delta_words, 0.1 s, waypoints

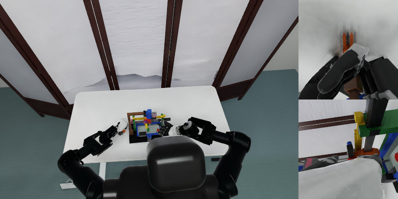R 52 1020 534, -66 3 75, -8 99 -11, 39, tips -18 135 187, -13 185 188, -25 143 149, -46 148 144, -68 151 138. L -189 1175 541, 25 96 -10, 45 -2 89, 33, tips 44 115 189, 44 186 194, 49 130 149, 69 134 140, 89 138 129. Camera 1182, -1 82 57, 100 1 0

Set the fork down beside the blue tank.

R left 7 down 1 away 5 tipnear 1 close 3t500501500i500501500 L right 0 tipaway 0 close 3t500501500m500500500
